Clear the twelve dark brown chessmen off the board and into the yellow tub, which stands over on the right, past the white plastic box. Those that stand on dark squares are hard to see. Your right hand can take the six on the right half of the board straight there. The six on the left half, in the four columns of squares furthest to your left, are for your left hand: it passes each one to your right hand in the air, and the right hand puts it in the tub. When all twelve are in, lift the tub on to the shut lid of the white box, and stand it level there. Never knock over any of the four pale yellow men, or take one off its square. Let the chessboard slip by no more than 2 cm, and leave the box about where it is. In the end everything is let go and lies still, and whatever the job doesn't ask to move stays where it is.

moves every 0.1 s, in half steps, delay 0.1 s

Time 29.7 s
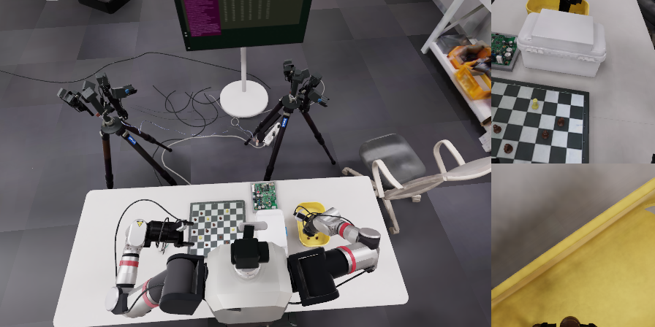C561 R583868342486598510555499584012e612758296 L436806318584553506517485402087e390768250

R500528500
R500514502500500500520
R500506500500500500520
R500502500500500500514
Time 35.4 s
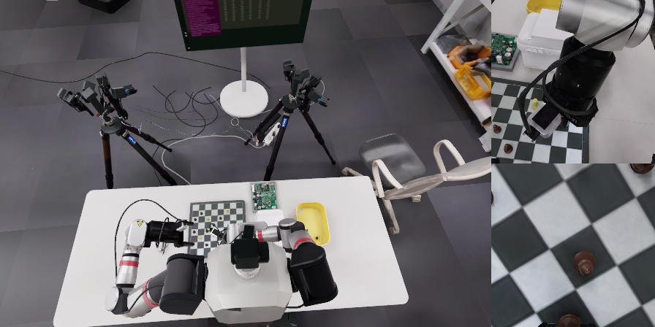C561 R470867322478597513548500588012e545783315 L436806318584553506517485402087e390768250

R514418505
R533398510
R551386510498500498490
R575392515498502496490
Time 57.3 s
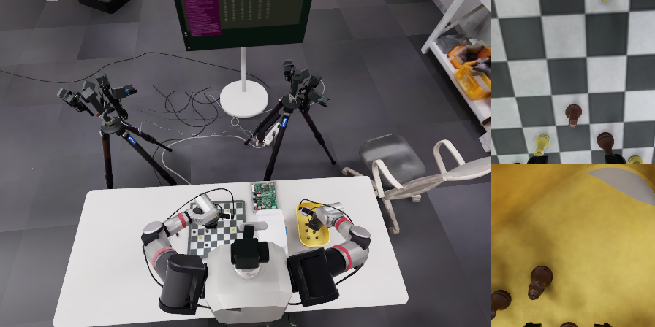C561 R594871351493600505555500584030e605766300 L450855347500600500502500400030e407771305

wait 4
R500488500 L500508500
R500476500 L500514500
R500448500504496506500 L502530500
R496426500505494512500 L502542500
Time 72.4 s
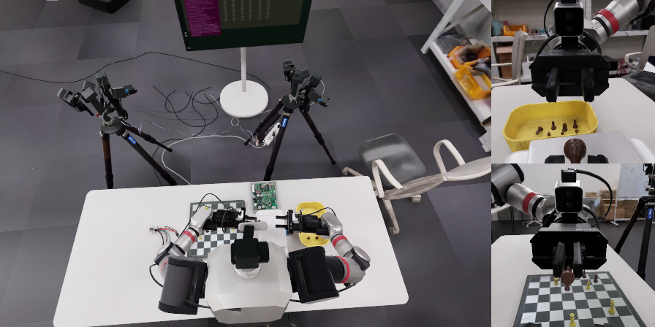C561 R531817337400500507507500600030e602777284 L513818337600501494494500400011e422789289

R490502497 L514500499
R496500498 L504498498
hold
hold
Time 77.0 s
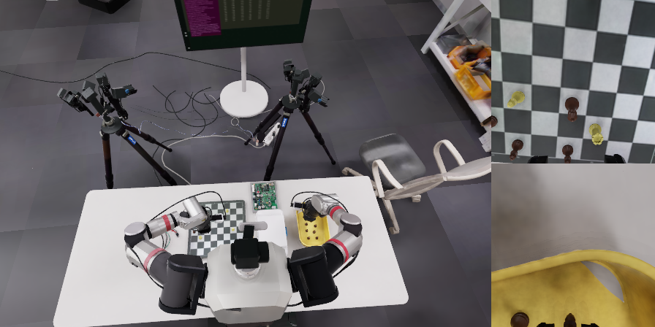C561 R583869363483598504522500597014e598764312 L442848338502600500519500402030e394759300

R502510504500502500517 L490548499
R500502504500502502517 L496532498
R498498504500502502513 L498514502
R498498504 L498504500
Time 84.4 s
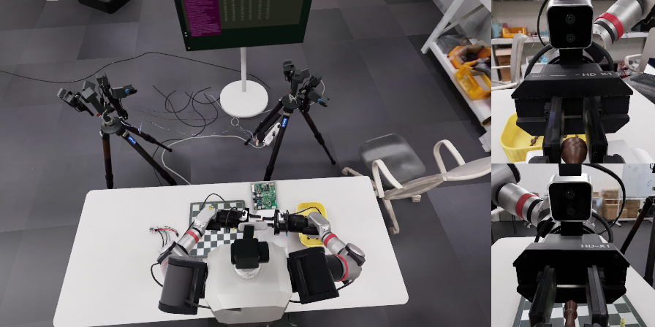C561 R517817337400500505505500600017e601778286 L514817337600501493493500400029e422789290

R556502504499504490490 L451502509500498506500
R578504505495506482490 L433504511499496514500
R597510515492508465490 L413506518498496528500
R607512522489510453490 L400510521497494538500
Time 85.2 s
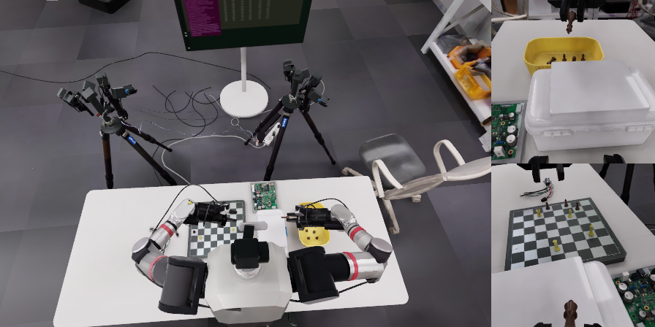C561 R553823345417553514521507598017e617751288 L479822345589545499502494400029e398771291

R578540532488510441490 L407518534498494552500
R574544533488510441490 L411520534498494552500
R568556533488510443490 L413522534498496552500e488456527
R564566537490510445490 L415526534498494554500e498466530
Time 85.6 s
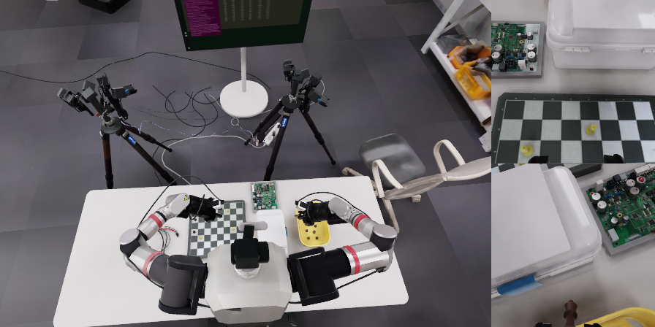C561 R569834352449585512532506594017e617741298 L460827352565576501508494401029e391759297

R554582532492508449490 L419530534498494554500
R544594529491506453490 L420534532498494552500
R529594520492504467490e457572535 L421544535496494552500
R517588515495504480490e458574521 L428552533496494552500
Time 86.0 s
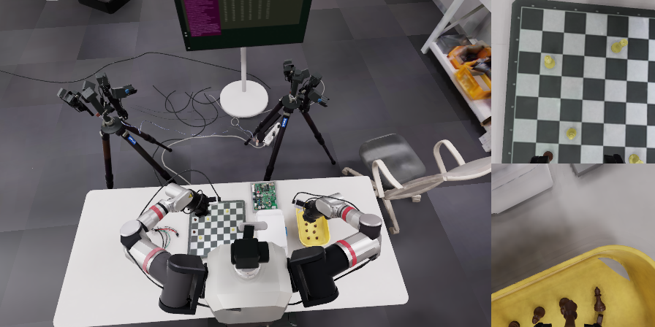C561 R579853358480598508538500592017e610749307 L442835358530595501515496401029e394755304

R510574507497504492490 L442560528497494546500
R504560500 L450568523497494542500
R504540498 L469566516498496526500
R502526496 L483560509499500510500
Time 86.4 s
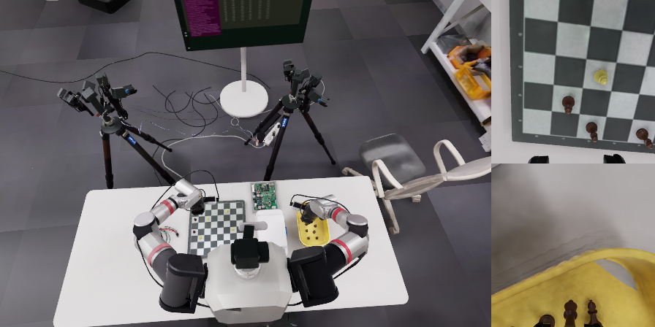C561 R580865359484598507539500592017e604759310 L431849363501600500520500402029e402758311

R504514498500500500514 L490542503
R502506498500500500514 L496530498
R502502498500502500511 L500514500
L500506498
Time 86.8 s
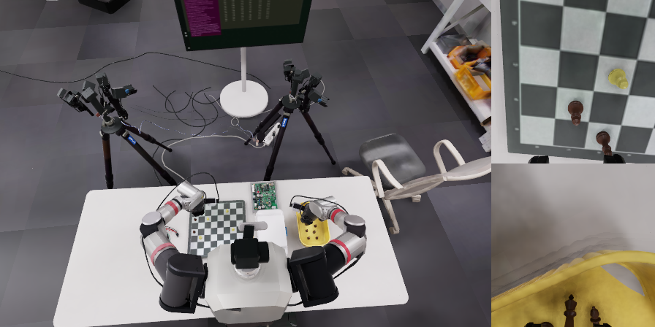C561 R580867359484598507540500592030e603761310 L430855364500600500520500402029e406761312

hold
hold
hold
hold
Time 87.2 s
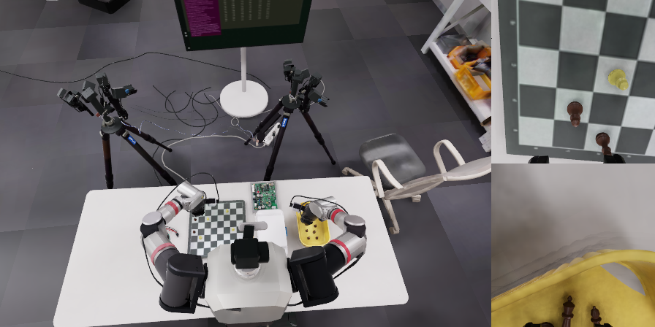C561 R580867358484598507540500592030e604760309 L430855364500600500520500402029e407762312

R500486500 L500508500
R500472500 L500516500
R500440500503496508500 L500530498
R498412500507494517500 L500542496
R496404496512492533500 L500542496
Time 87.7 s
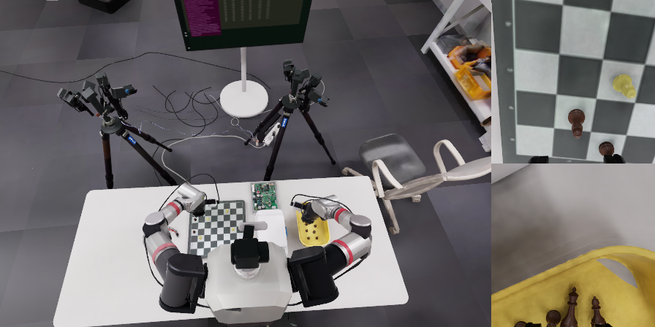C561 R580855358477597509538500593030e609754306 L430861364500600500520500402029e410765312

R489408489517488549500 L500538498
R493438487516490551500 L500532498
R493464487516490551500 L500526498
R493484489513492543500 L500516498
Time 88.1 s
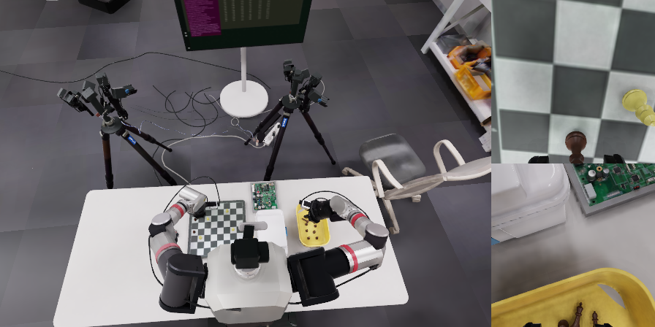C561 R577841355442580515526501596030e615750297 L430867364500600500519500402029e414768313

R496494494510496535500 L500510498
R496498496506498523500 L500506498500500500471
R498500498503500512500 L500502498500498500471
R498500500502500506500 L500502500500498500485
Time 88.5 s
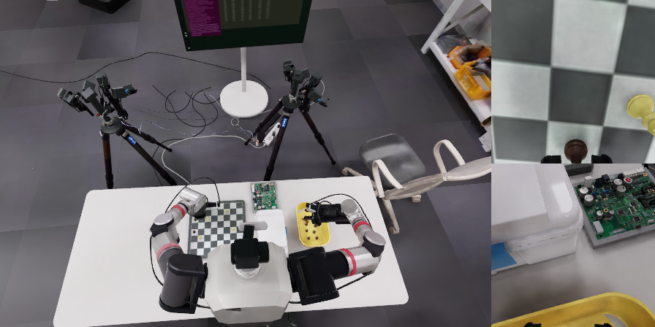C561 R576840354428567517523500597030e613758293 L430869364500600500520500402012e416769313

L500500500500500500489
L500500500500500500489
L500500500500500500489
R500492502 L500486498
R500488502 L502474498
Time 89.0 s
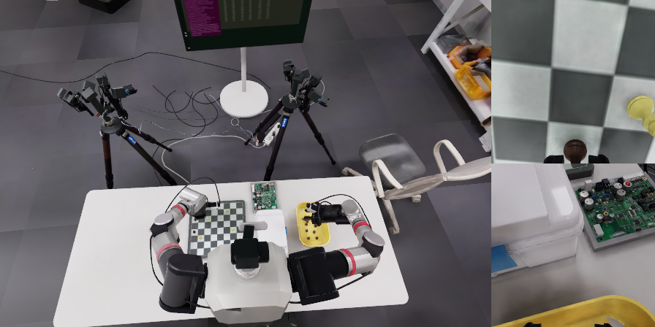C561 R576840354428567517523500597030e613758293 L431868364500600500520500402012e413768312

R500474500 L508444497501502488490
R500462498500498502500 L517420491502504474490
R494446494501496510500 L531410484503506458490
R489438489503496516500 L550408475504508444490
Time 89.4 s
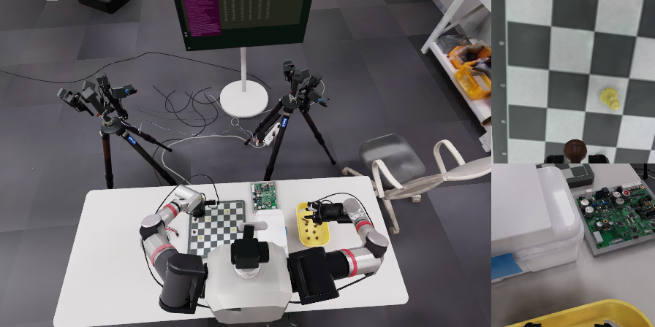C561 R575832353425564517522501598030e615754291 L435853361519598500516497401012e403763307

R479438481504496524500 L560416470504506440490
R470438472506494532500 L564426468504506440490
R458454465505492536500 L573436465504506438490
R450468464505490538500 L575440465504504440490
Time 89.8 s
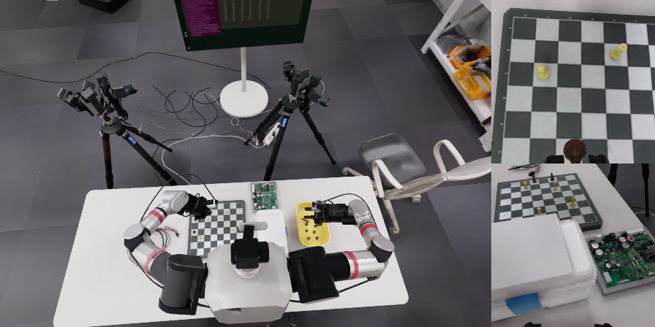C561 R568820348412545515517501599030e616754287 L450837354561579501508495400011e394763298

R444482466505492538500 L583446464502506440490
R440488468505492536500 L591450464502508440490e527560464
R430496469504492534500 L597458467502506442490e540568469
R424500475504494532500 L603460467504504442490
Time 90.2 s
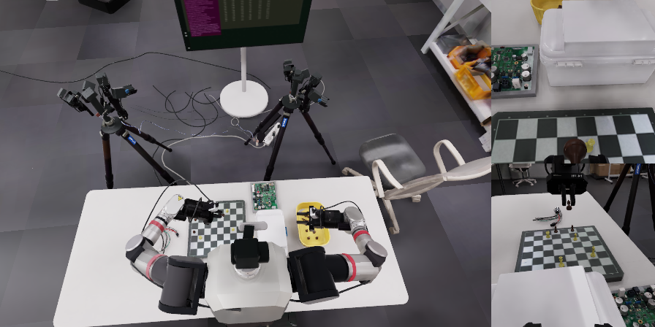C561 R555817341402519510510501599030e611764285 L470826347589546498500496400011e399772291

R419502478504494528500 L611464468504506444490
R421502484502494524500 L617468468502506448490
R428502491503496516500 L622472474501504456490
R436502494501498508500 L622478476501504464490
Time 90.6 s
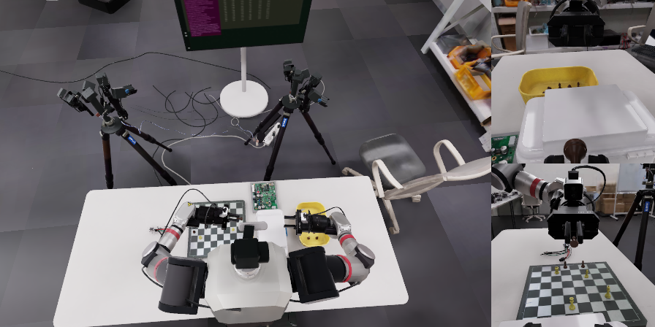C561 R539817337400501507507500600030e605773285 L494819340599510495495499400011e412784288

R450500496e493506508 L605486483499504480490
R460500497e497502508 L589492490501502492490
R474500500 L558496496
R482500499 L536496497
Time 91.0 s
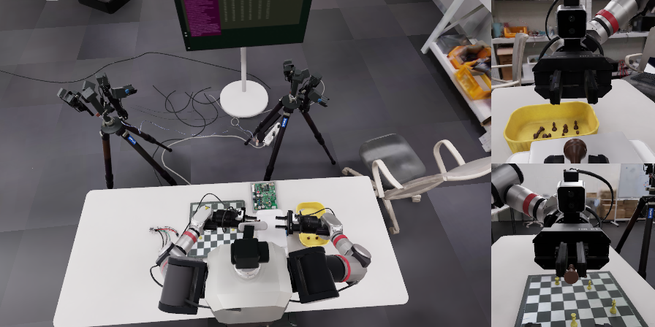C561 R531817337400500507507500600030e603775285 L513818337600500494494500400011e423789289

R490500499 L516498501
R496500500 L506498500
hold
hold
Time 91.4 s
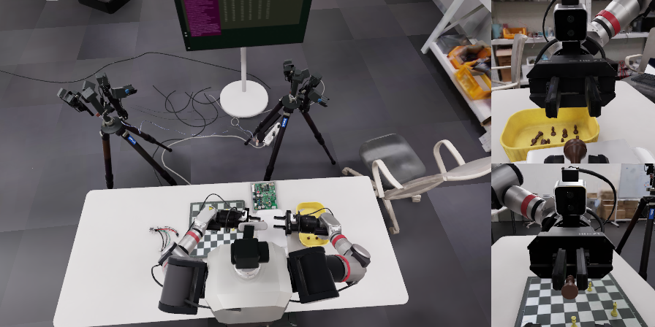C561 R530817337400500506506500600030e603776285 L515818337600500494494500400011e425790289

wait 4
R492500499
R486500499
R470500500
R458500503
R456498501
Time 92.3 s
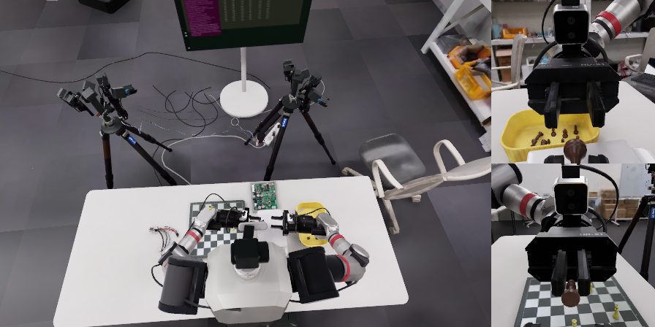C561 R524818337400500507507500600030e602777285 L515818337600500494494500400011e425790289

R462498501
R468498502
R474498502
R484498501
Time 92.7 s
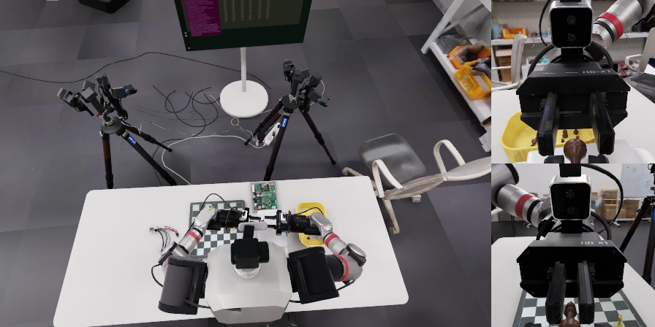C561 R518818338400500506506500600030e600778286 L515818337600500494494500400011e425790289

R490498499
R494498500500500500470
R496498500500500500470
R498500500502500500485
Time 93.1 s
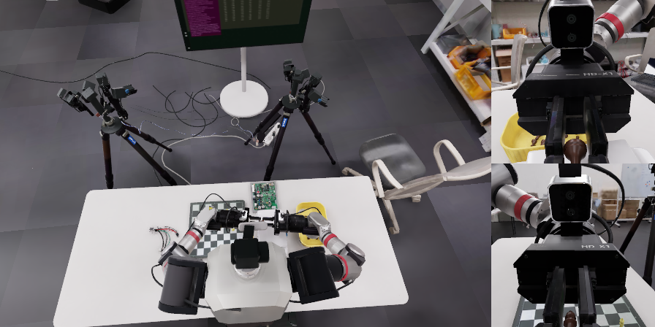C561 R516817338400500507507500600015e599779286 L515818337600500494494500400011e425790289

R498500500502500500486
R498500500500500500486
R500498498500500500486
L500498500500500500519
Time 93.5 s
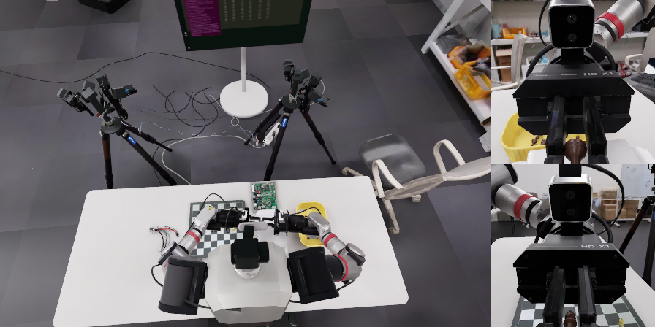C561 R516818338400500507507500600015e599779286 L515818337600500494494500400011e425790289

L500498500500500500519
L498500500500500500514
L496502500
R514502501 L484502501
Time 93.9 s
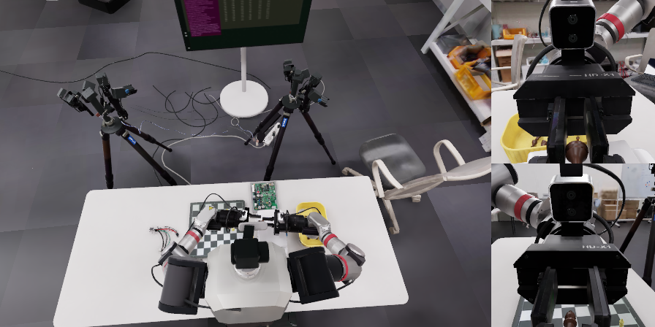C561 R516817337400500507507500600015e600778286 L515817337600500493493500400029e424789289

R528502500 L472502502
R562506508499502488490 L442504504499498510500
R587510512496504476490 L418506502499496520500
R605518523495504460490 L396510503500496534500
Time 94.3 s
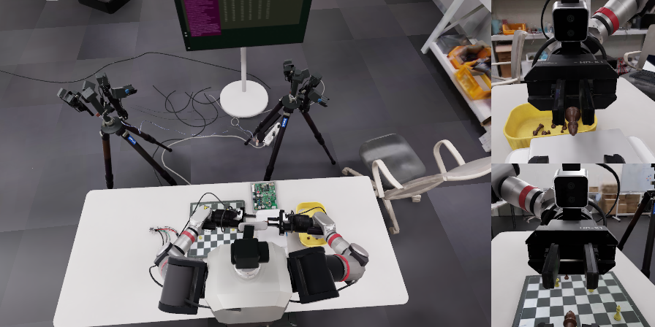C561 R528819338401509507507501600015e605772286 L504818338600507494495499400029e416786288

R612528532494506449490 L382512502501496544500
R607534542492506443490 L380514500500496550500
R599538545492506439490 L382516498500496554500
R589542548494506439490 L386518496500496556500
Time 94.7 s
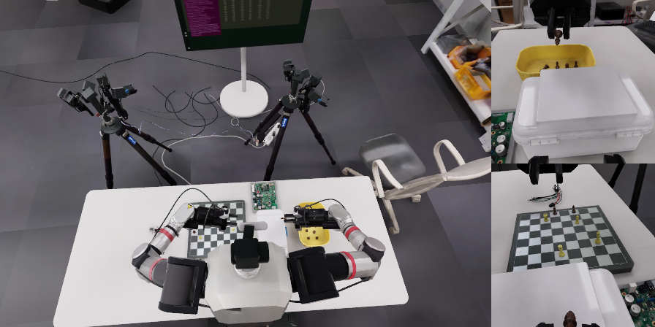C561 R550826346413549509513503599015e613758291 L479821338591542498499497400029e397773285

R585548548492506439490 L388522496500496556500
R579554550492506439490 L392524496500498556500
R576558553492504437490 L394526499498496558500e466436504
R569570551492504439490 L398530499500496558500e477450506
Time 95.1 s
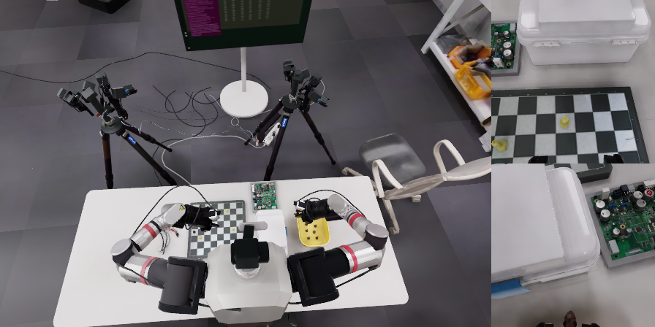C561 R568839356445583508519503598015e613750301 L455827338565576499504495400029e385758286

R560576552494504443490e458524559 L400534499500498558500
R543580539495504454490e450544551 L402542497498498558500
R532580532497504462490 L406548497500496558500
R521574519496502478490 L418560496500496554500
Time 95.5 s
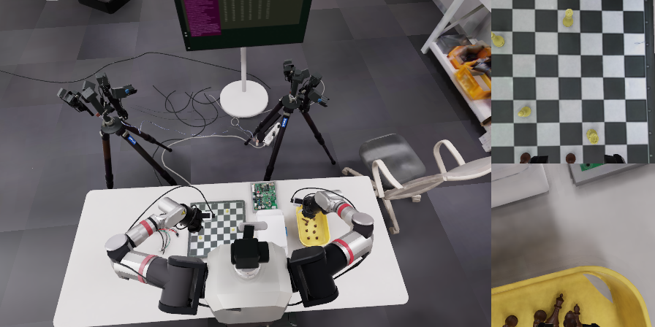C561 R579857364479598505523500597015e605755311 L434836337526597500510498400029e384752288

R509562515499500490490 L428570497498498550500
R506542506 L452574497498498532500
R500526504 L472570498499500516500
R502512504500500500516 L486552497499500508500
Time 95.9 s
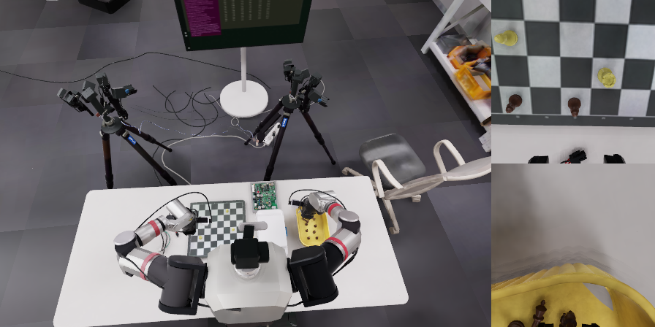C561 R580866365484599504523500597015e597762315 L423851337501600500511500401029e388757291

R500502502500502502516 L496534496
R500498504502502502513 L498516498
L498506498
hold
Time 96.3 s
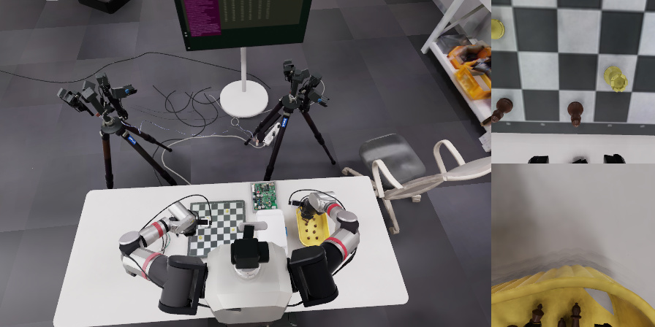C561 R580867366483598504523500597030e596763315 L422855337500600500511500401029e389761292

hold
hold
hold
hold
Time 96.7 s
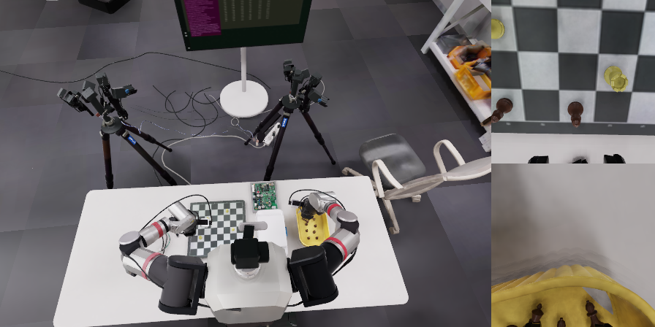C561 R580867366483598505523499597030e598762314 L422855337499600500511500401029e390761292

R500486500 L500508498
R500472500 L500514498
R502442496502500506500 L500528498
R499416492503498514500 L500540498
R497408480508500535500 L500542496
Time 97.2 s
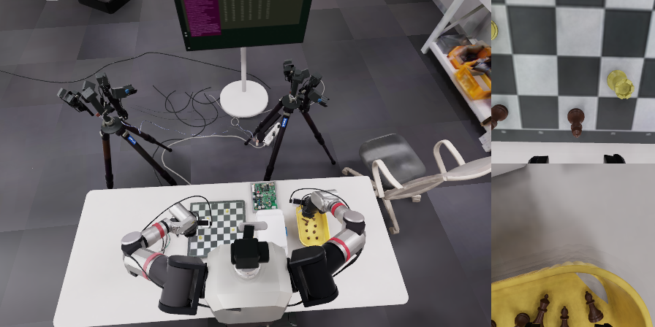C561 R580855365477597506523499597030e604756310 L422860337500600500511500401029e391764292

R490408467512500551500 L500540498
R499438462512502553500 L500532498
R495466464510502553500 L498524498
R496488468507504543500 L498516500
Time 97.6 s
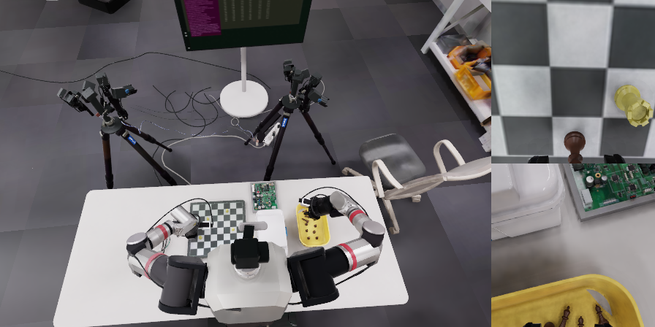C561 R577841358441580514522499598030e613752299 L422867337500600500511500401029e394767292

R498498476508502535500 L500510500
R497502484504502522500 L500504500500500500471
R499504490501502512500 L500502500500500500471
R498500496 L500502500500500500485
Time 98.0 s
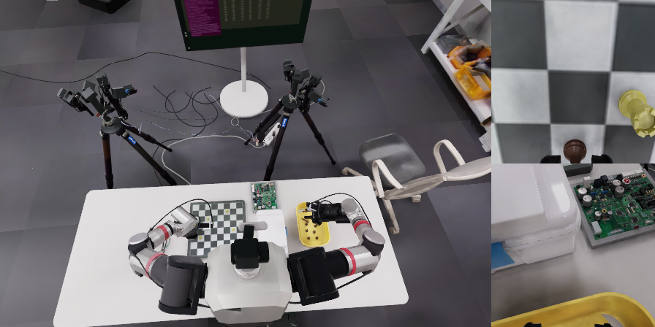C561 R576840355428567517523499597030e613757294 L422869337499600500511500401011e395768292

L500500500500500500489
L500500500500500500489
L500500500500500500489
R500494500 L502488500
R500488500 L502474500
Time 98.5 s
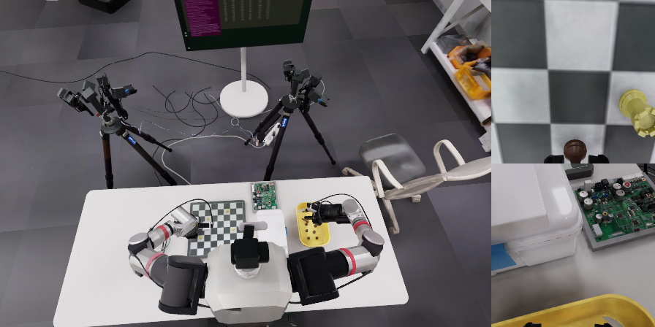C561 R576840354427567517523500597030e613757294 L423868336500600500511500401011e394767292

R500474498 L512444503501500488490
R498464498500500502500 L526422504502500476490
R494450494501498510500 L548412505503502460490
R491438487503496516500 L566410505502504448490
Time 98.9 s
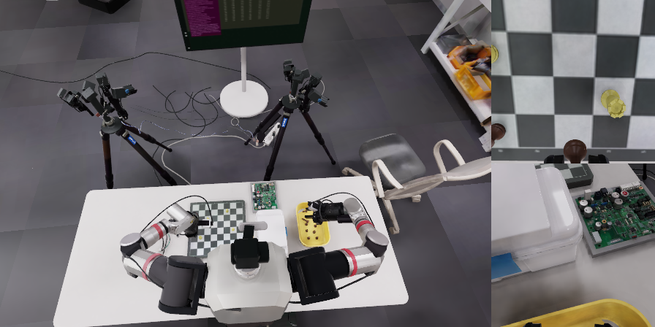C561 R575832354425564517522500597030e615754292 L430854336518598500509498400011e389761289

R479438479504494524500 L576418505502504446490
R468440472504492532500 L584428504502504444490
R456456465503492536500 L590436502502504442490
R450470464505492538500 L592442506502502444490
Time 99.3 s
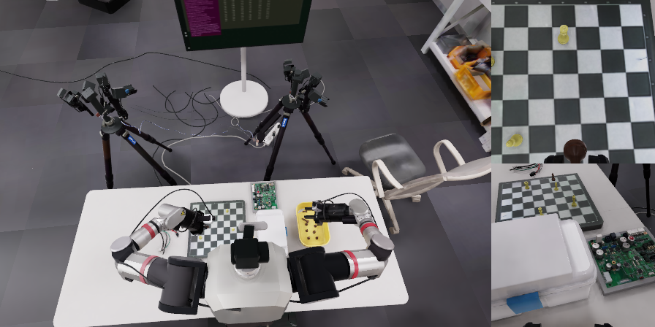C561 R569820348412545514517501599030e616754288 L448838337557582499504497400011e387760285

R442482464505492538500 L600446505500502442490e529558484
R438490468505492536500 L602450503500504442490e541568487
R430496469506492534500 L606456503502504444490
R424500473504494532500 L610458504502504444490
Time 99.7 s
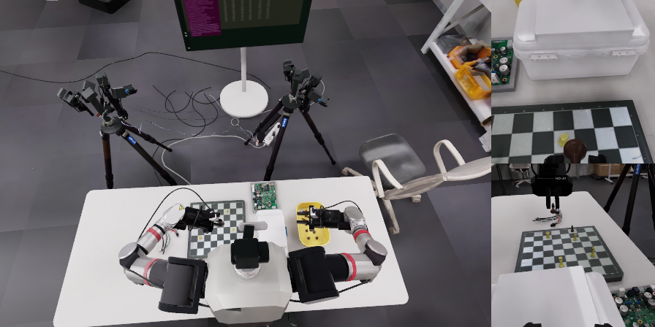C561 R556817341402518510510501599030e612763286 L470827338586551498499497400011e395771284

R419502478502494528500 L614460502500504446490
R419504482502494522500 L616464502500502448490
R429502489503496514500 L618468502501502452490
R436502494501498508500 L618472500501504456490
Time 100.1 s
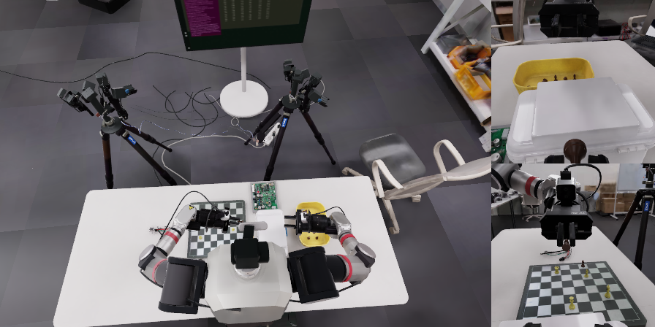C561 R540817337400502507507500600030e606772285 L495821338599514496496499400011e410784285

R450502496 L602480501500504472490
R458502497 L586488500499502486490
R472500500 L556492500
R482500499 L534496498
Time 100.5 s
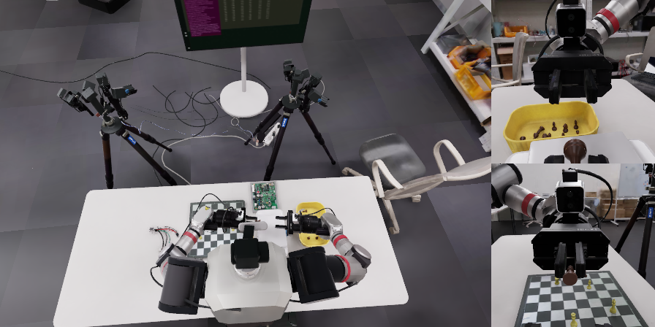C561 R531817337400500507507500600030e604775285 L513818337600500494494500400011e423790288

R490502499 L514498501
R494502498e501496510 L504498500
Re503494510
hold
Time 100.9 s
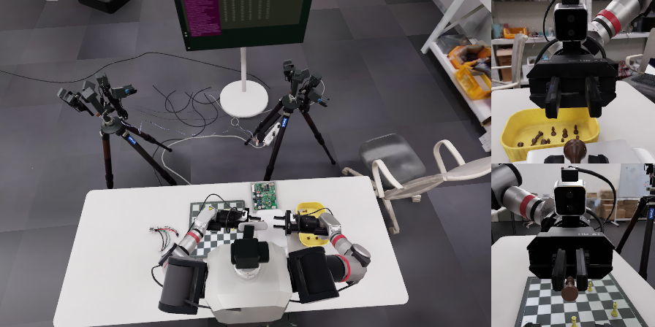C561 R530817337400500507507500600030e603775285 L515818337600500494494500400011e425790288

hold
hold
R488500501
R478500500
R460502499
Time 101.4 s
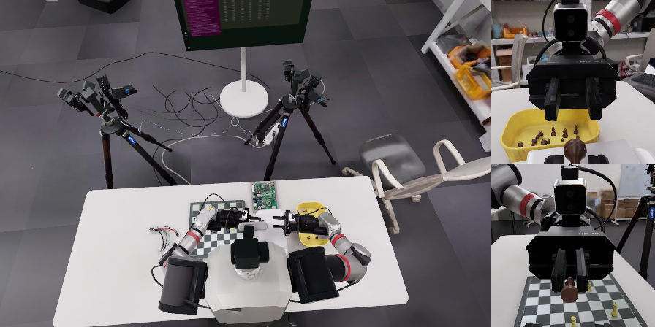C561 R528817337400500507507500600030e603775286 L515818337600500494494500400011e425790289

R448502500
R452500501
R462500501
R476500500
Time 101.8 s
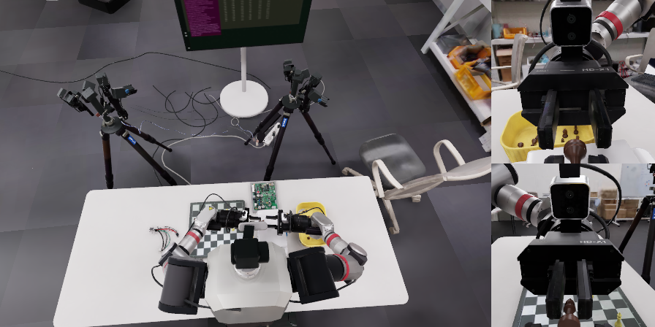C561 R519818338400500507507500600030e601777287 L515818337600500494494500400011e425790289

R484500499
R492502499500498500470
R496500498500498500470
R498502498500500500485
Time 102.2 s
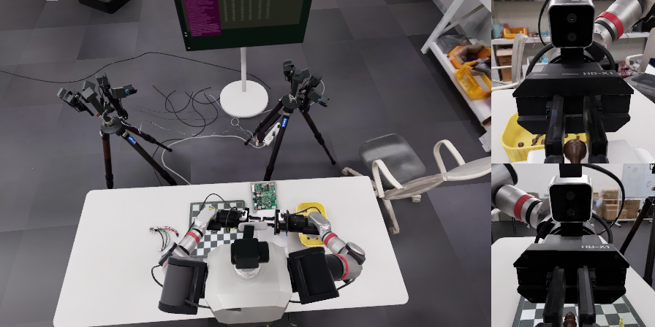C561 R517817338400500506506500600015e600778287 L515818337600500494494500400011e425790289

R498502498500500500486
R500502498500500500486
R500502498500500500486
L500498500500500500520
L500498500500500500520
L498500500500500500514
